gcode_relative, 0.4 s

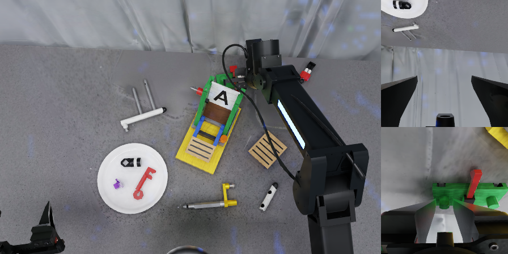R 625 -179 26, 50 6 -87, -10 99 0, 27. L 248 283 281, 80 11 -59, -12 99 2, 82. Camera 235 0 768, 31 -1 -95, -2 -100 0

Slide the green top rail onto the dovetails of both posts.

T1 G91 G1 X0.6 Y0.3 Z0.7 A0.0 B0.1 C0.2 S0.0
T2 G91 G1 X0.0 Y0.0 Z0.0 A0.0 B0.0 C0.0 S82.8
